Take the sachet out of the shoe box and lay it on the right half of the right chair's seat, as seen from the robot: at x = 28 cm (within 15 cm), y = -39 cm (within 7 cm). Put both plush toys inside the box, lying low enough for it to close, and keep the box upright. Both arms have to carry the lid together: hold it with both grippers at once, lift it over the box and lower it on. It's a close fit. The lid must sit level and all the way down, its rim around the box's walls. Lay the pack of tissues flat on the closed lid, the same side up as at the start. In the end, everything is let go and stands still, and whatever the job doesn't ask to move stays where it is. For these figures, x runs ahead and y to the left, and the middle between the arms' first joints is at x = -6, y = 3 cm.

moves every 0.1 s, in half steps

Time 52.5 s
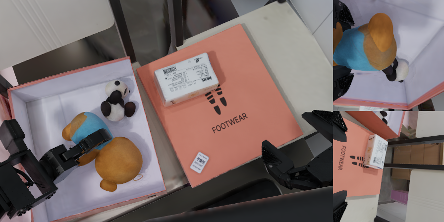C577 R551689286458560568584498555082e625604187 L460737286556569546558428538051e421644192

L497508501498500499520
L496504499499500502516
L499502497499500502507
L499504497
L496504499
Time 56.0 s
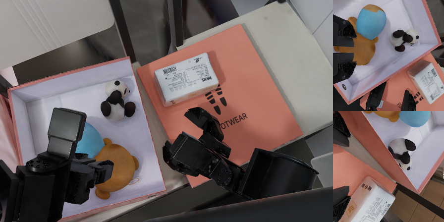C577 R503735294455569557557473577070e599653223 L462705270520593531595490471011e409633190

R494524498
R501524498500502500500
R508522503500504500500e500502511
R521512508500512500500e502500505
R530504511501516498500
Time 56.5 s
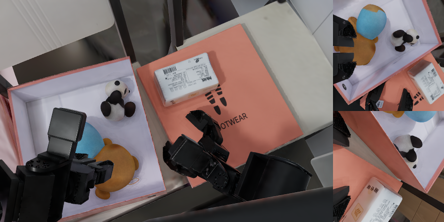C577 R505739295458568560562473574070e597653223 L462705270520593531595489471011e409633190

R535502510500518500500
R537502509500520500500
R524490504500512500500
R504478499e511496504
R502470494496498499488e519494511
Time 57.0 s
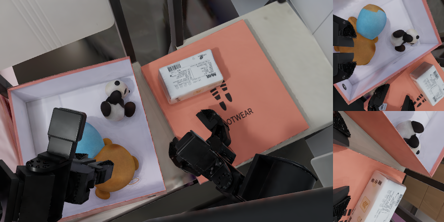C577 R510737296465569563569473568069e598652220 L462705270520593531595489471011e409633190

R504466489492496497488
R516476468479490494490
R529494449465484490495
R536498449462484486500
R530494452462484486500
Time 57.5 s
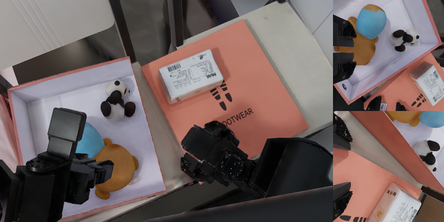C577 R514735285465584541560486579058e603651224 L462705270520593531595489471011e409633190

R528494459465484490500
R527498467469486491500
R519514483483492494500
R509524499
R508520496
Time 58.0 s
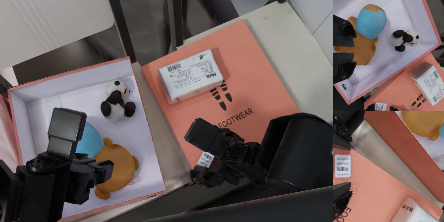C577 R519737277467593519551500586058e603652231 L462705270520593531595489471011e409633190

R505508498
R503502499
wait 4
R503506499
R503510499
R505512498
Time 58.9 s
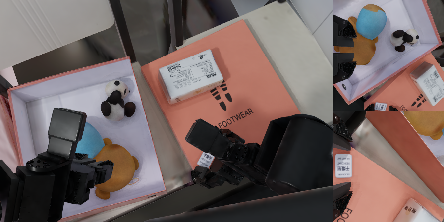C577 R519738277468593519551500586058e604651231 L462705270520593531595489471011e409633190

R503512497
R503510497
R501508496
R501506498
R501506498
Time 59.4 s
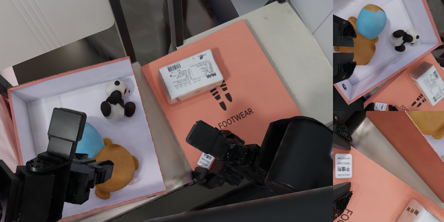C577 R519740277467593519551500586058e604651231 L462705270520593531595489471011e409633190

R500500500
hold
hold
hold
R500498500
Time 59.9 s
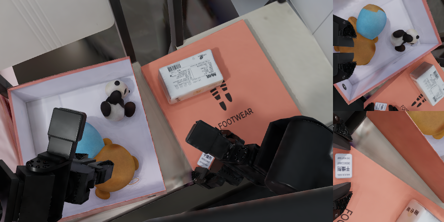C577 R520740277468593519551500586058e604651231 L462705270520593531595489471011e409633190

R500494500
R497494501501500503477
R497494503501500503477
R502498501500500500482
R506502502501500498492
